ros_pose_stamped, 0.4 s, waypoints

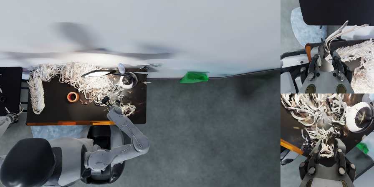R 384 -287 150, 41 12 -91, 68 -70 22, 40. L 274 661 118, 21 33 -92, 98 0 22, 17. Camera 320 -509 1501, 10 0 -99, -2 -100 0
right_pose: {position: {x: 0.3843, y: -0.2871, z: 0.1496}, orientation: {x: 0.897, y: 0.385, z: 0.215, w: 0.027}}
right_gripper: {position: 0.0402}
left_pose: {position: {x: 0.2744, y: 0.6606, z: 0.1175}, orientation: {x: -0.682, y: -0.704, z: -0.193, w: 0.040}}
left_gripper: {position: 0.0173}

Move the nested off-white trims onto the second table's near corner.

right_pose: {position: {x: 0.3842, y: -0.2871, z: 0.1494}, orientation: {x: 0.897, y: 0.386, z: 0.215, w: 0.028}}
left_pose: {position: {x: 0.2578, y: 0.7457, z: 0.0910}, orientation: {x: -0.503, y: -0.845, z: -0.180, w: 0.015}}
left_gripper: {position: 0.0031}
